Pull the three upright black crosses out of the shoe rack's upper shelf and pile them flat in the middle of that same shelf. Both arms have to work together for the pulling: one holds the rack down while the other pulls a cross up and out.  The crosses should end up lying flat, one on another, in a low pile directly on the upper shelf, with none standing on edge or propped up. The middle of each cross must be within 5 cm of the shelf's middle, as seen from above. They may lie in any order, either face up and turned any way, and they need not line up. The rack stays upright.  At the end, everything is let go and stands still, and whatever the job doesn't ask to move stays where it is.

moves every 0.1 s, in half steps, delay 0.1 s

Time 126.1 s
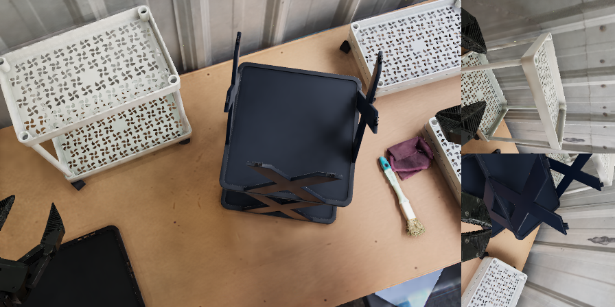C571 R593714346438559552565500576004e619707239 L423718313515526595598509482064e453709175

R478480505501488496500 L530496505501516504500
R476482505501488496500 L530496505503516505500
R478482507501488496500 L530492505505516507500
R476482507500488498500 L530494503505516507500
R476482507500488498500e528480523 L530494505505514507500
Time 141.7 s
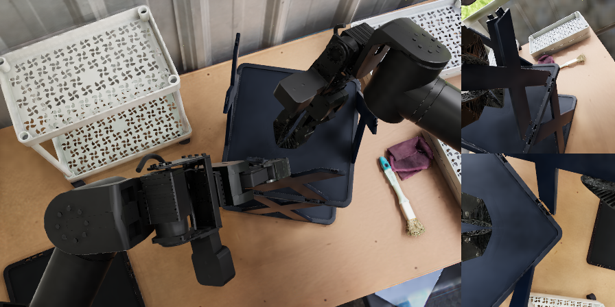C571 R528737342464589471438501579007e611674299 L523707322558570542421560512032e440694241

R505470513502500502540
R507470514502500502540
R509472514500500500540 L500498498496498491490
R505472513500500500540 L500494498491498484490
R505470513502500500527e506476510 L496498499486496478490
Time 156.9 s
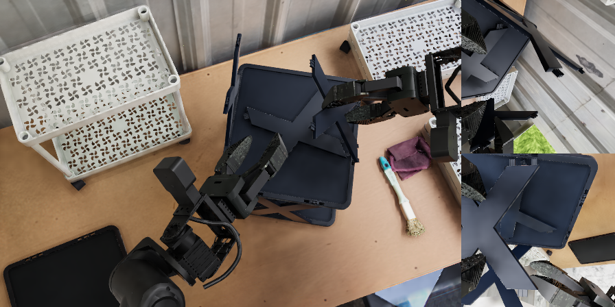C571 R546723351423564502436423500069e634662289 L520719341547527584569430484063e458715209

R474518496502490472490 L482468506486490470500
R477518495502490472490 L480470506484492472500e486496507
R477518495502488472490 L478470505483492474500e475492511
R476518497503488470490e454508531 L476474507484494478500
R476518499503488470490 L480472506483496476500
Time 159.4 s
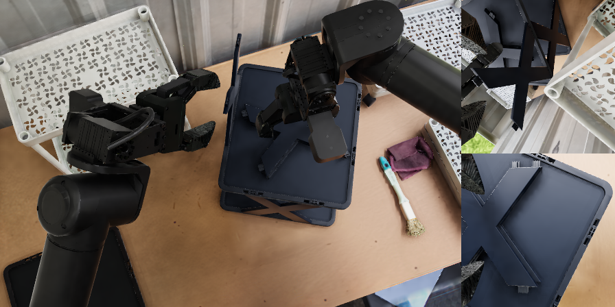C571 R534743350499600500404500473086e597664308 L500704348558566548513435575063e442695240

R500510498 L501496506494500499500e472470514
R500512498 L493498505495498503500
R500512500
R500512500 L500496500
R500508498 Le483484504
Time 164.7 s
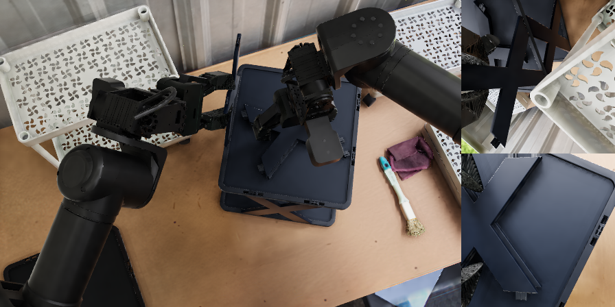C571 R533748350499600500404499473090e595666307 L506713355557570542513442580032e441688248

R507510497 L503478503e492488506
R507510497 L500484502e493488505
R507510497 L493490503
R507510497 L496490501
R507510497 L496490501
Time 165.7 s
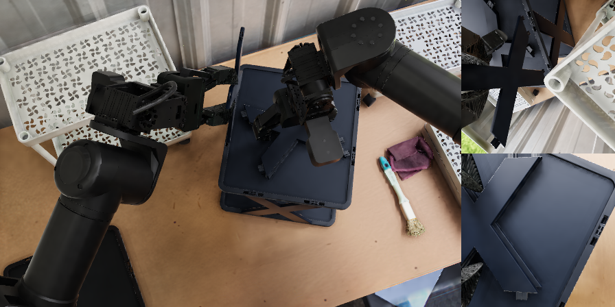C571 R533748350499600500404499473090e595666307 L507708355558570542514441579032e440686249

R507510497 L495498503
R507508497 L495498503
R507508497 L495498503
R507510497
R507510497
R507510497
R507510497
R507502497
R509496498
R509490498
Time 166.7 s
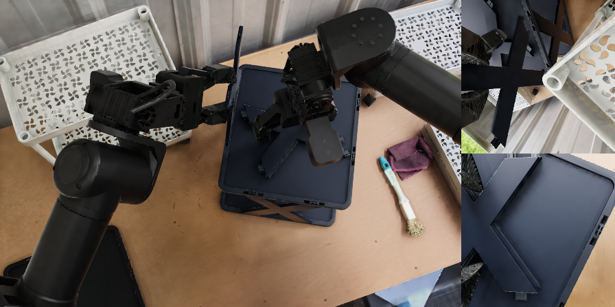C571 R533748350499600500404499473090e595665307 L506707355558570542513441579032e440686249

R508482500
R508476500
R510474502
R512474501498500498500
R514474501
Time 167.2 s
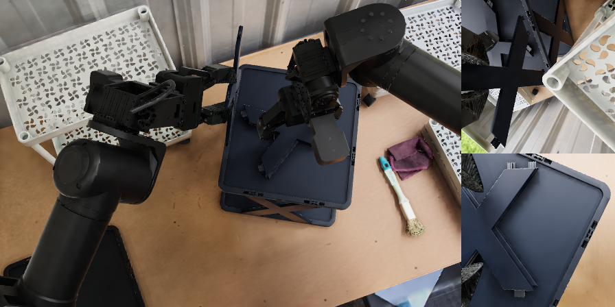C571 R535743349500600499404499473090e598664307 L506707355558570542513441579032e440686249

R516474502497500497500
R519476498
R520476500497500497500 L502496500502502502490
R521476499 L504490501505502505490
R514484501 L504492501505502505490
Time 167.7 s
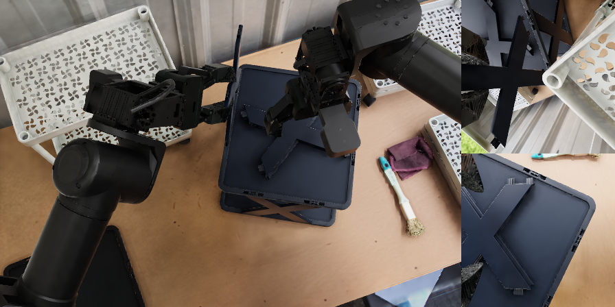C571 R538737348500600496404499473090e600661308 L506707355558570543514440579032e440686250

R519482498497500497500 L513490499511504513490
R524474495493500496500 L516484502519506523490
R527472500495500497500e507468506 L526484496523510526490
R524478501497500497500e509466506 L524492493524510528490
R526476504497500495500 L523502491524510530490
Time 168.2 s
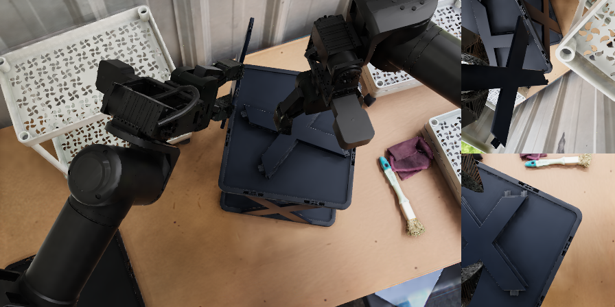C571 R542732346501600491404499473090e602658308 L508703356550571550525433570032e439684250

R522476501497500497500 L525508489522510530490e492492500
R523478499497500497500 L523514487522510530490
R525480499495500497500 L523518487522512532490
R523480499e505466505 L524522485522512530490
R523480499497500495500e507462504 L524522485520512529490
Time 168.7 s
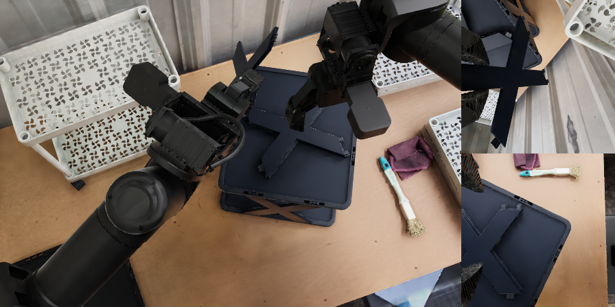C571 R547726345503599486404499473090e604653309 L513705355533570563550430551032e438683250

R526474502497500495500 L522526484518512529490
R522474501 L522526484516512528490
R524478501497500497500 L520526484517512526490
R521478497e503466503 L520526484515512526490
R520480500497500495500e503462503 L518528484513510525490
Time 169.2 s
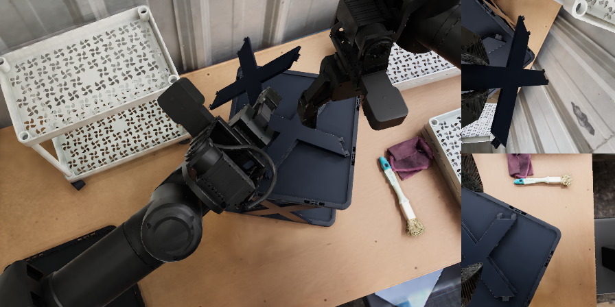C571 R551721344504598482404499473090e606648309 L517710353523566571568437536032e438684250

R522474503 L518526486513510525490e511510498
R518480504 L522526484513514525490
R516482500498500500500 L522530482511514525490
R515486499e500472500 L520532484511512525490
R512490501e498468502 L520526486511514523490
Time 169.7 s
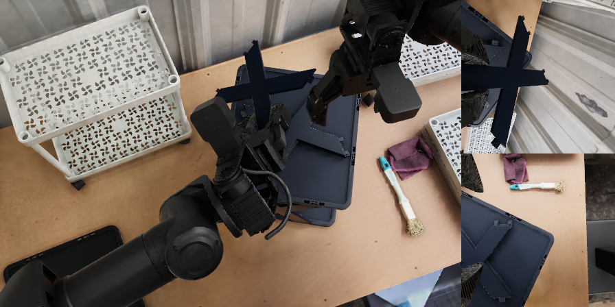C571 R555716343505598479404499473090e607642309 L520716350515561578585452521032e439685250

R511490507 L518528486511514523490
R503494503 L513526487511514523490
L514530485509514525490
L514528485509514525490
Re491482502 L516528485509516523490
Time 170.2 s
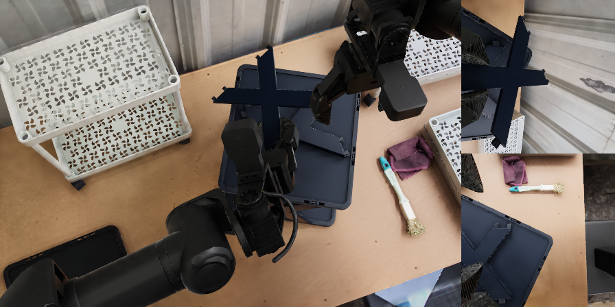C571 R556715343505598479404499473090e607638309 L523722347512555582595469507032e440684250

Re489480502 L518526486507518522490
R505498505 L514526485507518522490
L513524487508518520490e500502498
L508518490504510511490e501506496
L505520489502508509490
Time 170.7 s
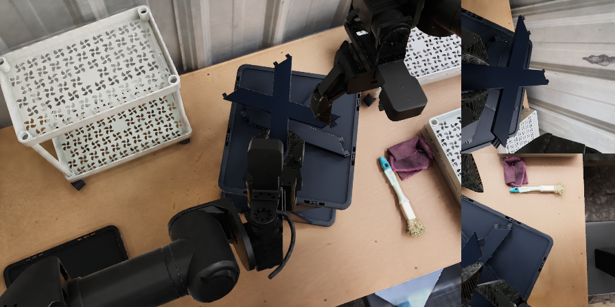C571 R556715343505598480404500473090e606636309 L526727344515552584599486491032e439683251

L507520489505512513490
L507520487503512513490
Re491488502 L508516492502512511490
Re491486502 L508514492504512509490
L506516491504512509490
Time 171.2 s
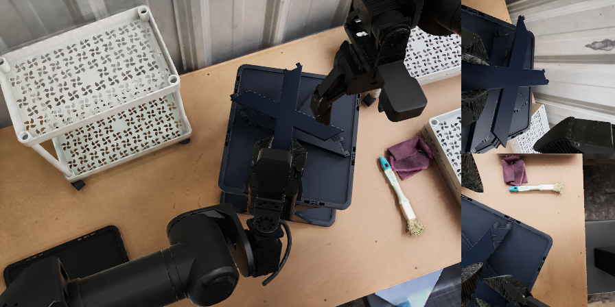C571 R556715343505598479404499473090e606635309 L528731342519550584598495482032e439683251

L504516491502508509490
L504512493501504506490
L506510493
L510508494500504502490
L510510492
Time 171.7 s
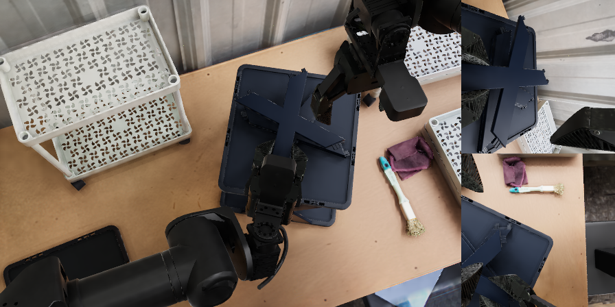C571 R556715343506598480404500473090e606634309 L529733341520550584597499477032e439682251

L508508494
L508508494
L510510494
L510512492
L508508494
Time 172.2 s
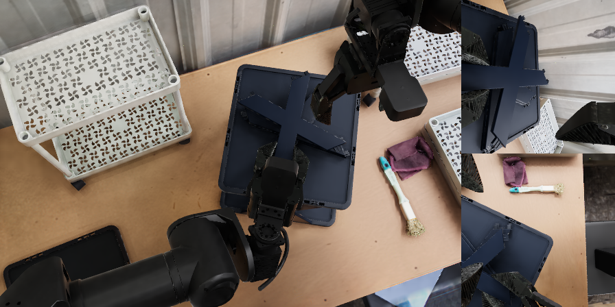C571 R556715343505598480404500473090e606634309 L530735341521550584597500476032e439683251

L508508494
L508510494
L508510492
L508510494
L507510495
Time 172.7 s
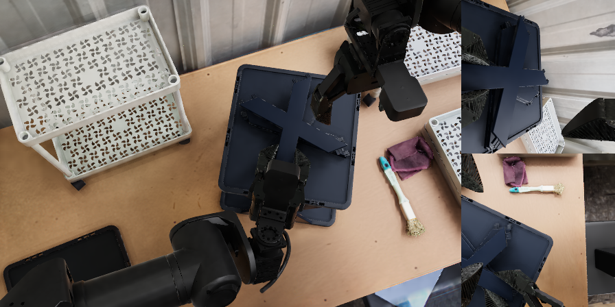C571 R556715343505598480404500473090e606634309 L530736340521550584597500476032e440684251

L507512495
L505510495
L505508495
L505504495e504510493
L505504495
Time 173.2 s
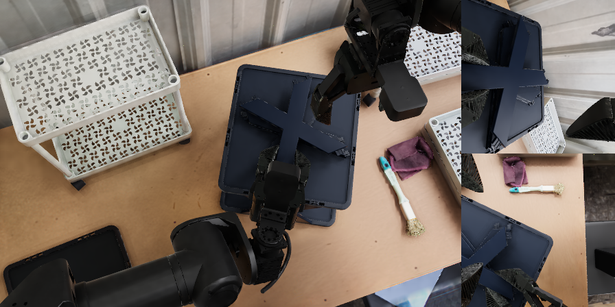C571 R556715343505598480404500473090e606634309 L530737340521550584597500476032e440684251

L505502495
L505502497
L503502497
hold
hold
L502500498500500500527
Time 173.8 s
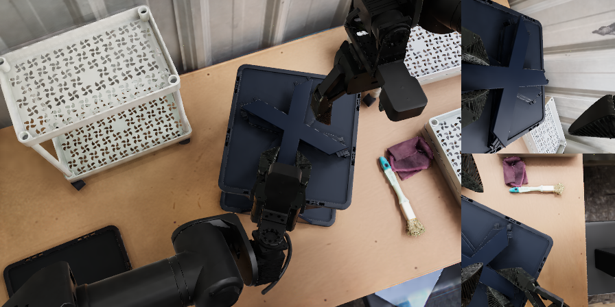C571 R556715343505598480404500473090e606634309 L531738340521550584597500476032e441686250

L500500498500500500527
L500500500500500500524
L500500502502500500511
hold
hold
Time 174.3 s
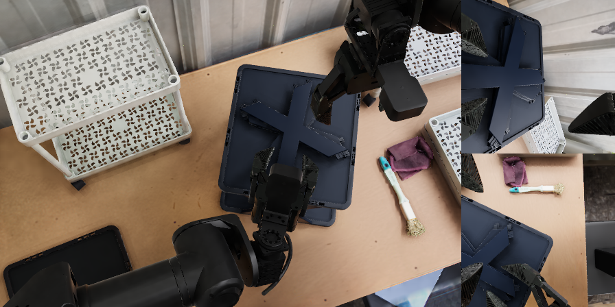C571 R556715343505598480404500473090e606634309 L531738339521550584597500476056e441686250

L500490500
L500480500
L496458501
L491442504
L491446504
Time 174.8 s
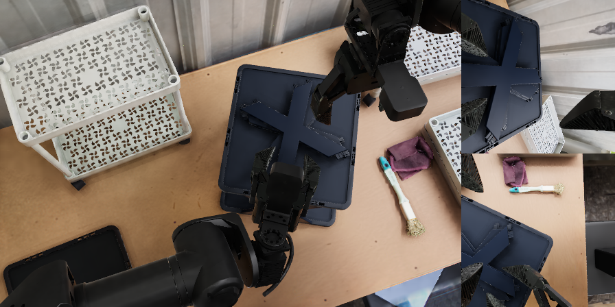C571 R556715343505598480404500473090e606634309 L531733339521550584597500476057e440684251

L491460504
L493482503
L495490503
L498498502
L498498502
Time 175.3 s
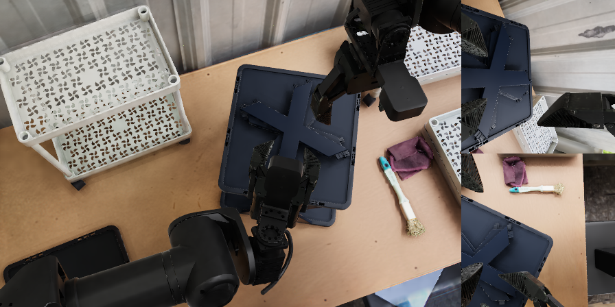C571 R556715343505598480404500473090e606634309 L530727339521550584597500475057e438681251

L497498503
L497498503
L498498502
hold
hold
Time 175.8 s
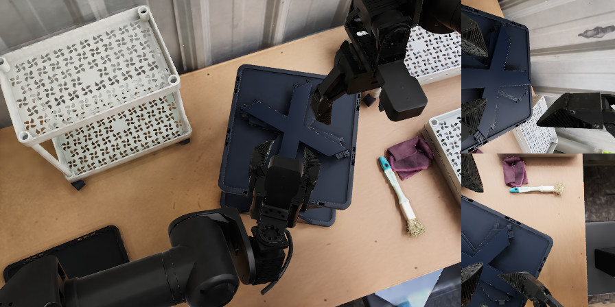C571 R556715343505598480404500473090e606634309 L530727339521550584597500476057e438681251

hold
hold
hold
hold
hold
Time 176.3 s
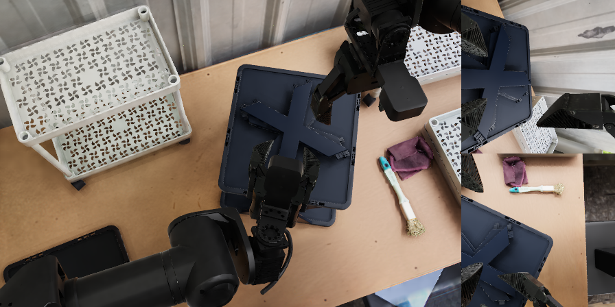C571 R556715343505598480404500473090e606634309 L530727339521550584597500476057e438681251

done
